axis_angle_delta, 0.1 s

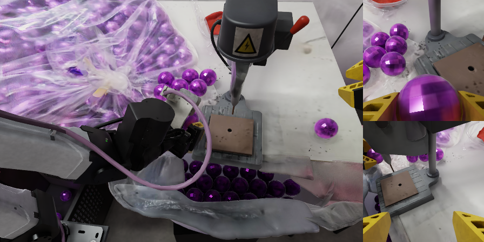R 295 -254 215, 39 80 -46, 88 -47 -7, 59. L 265 55 105, 80 -41 -44, -49 -86 -10, 52. Camera -77 1 550, 60 12 -79, 12 -99 -5

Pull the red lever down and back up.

right position: -0.5 1.8 4.2; rotation: 0.90 -0.18 0.40 2.4; gripper: 5.4
left position: -1.0 -2.4 2.1; rotation: -0.88 -0.47 -0.09 8.3; gripper: 4.7
